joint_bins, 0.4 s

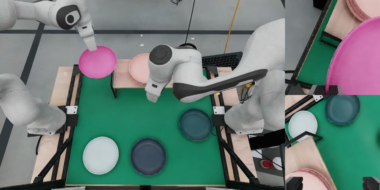R joints -8 -5 6 -130 -10 119 -110, 88 -73 316, 14 -12 -98, -87 45 -18, 75. L joints 32 -13 16 -141 -10 120 82, 326 283 295, -24 -9 -97, -89 -37 25, 5. Camera -269 16 1007, 40 0 -92, 0 -100 0

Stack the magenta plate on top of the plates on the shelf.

129 106 128 107 138 130 120 255 121 140 121 146 118 127 99 0
